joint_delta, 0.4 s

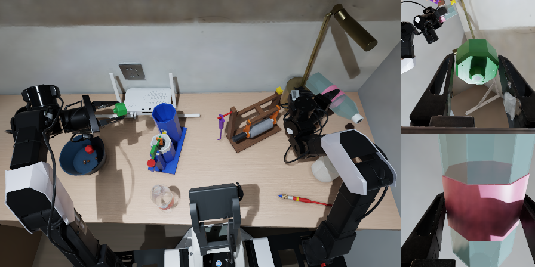R joints 8 104 -45 -62 -70 -91, 404 -425 209, 48 -87 -5, 12 2 99, 60. L joints 10 108 -113 53 -70 -107, 392 227 306, 33 -89 -33, 92 22 33, 36. Camera 1 15 851, 47 -1 -88, -12 -99 -5

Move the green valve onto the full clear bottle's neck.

R390553443671492264484 L500500500500500500480
